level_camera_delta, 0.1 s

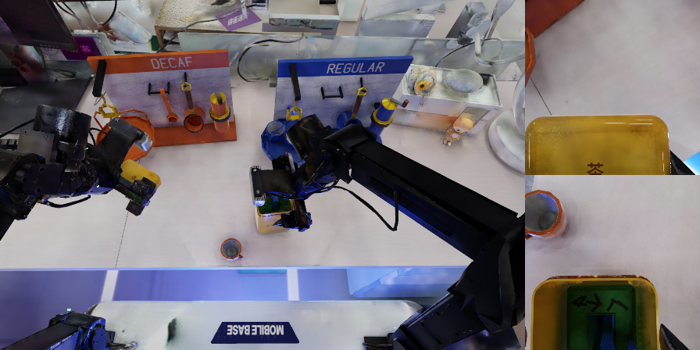R 41 610 263, -48 87 -7, -14 0 99, 80. L -229 518 272, 23 87 43, 86 3 -51, 83. Camera 716, 2 88 48, 100 -2 0

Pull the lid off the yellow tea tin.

R511472502501503500501 L500500500500500500485
